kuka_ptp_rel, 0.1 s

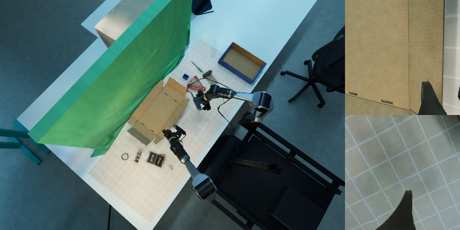R joints 22 105 -85 7 64 -47, 362 -128 128, 11 17 -98, 91 -42 3, 70. L joints -19 99 -64 -9 28 82, 405 161 97, 47 -23 -85, -88 -4 -47, 31. Camera 319 238 1218, 13 -16 -98, -78 -63 0

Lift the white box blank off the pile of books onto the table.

R: PTP_REL {A1 0.81, A2 1.81, A3 -2.12, A4 0.41, A5 0.02, A6 -1.63}
R: GRIP(72.7)
L: GRIP(31.6)
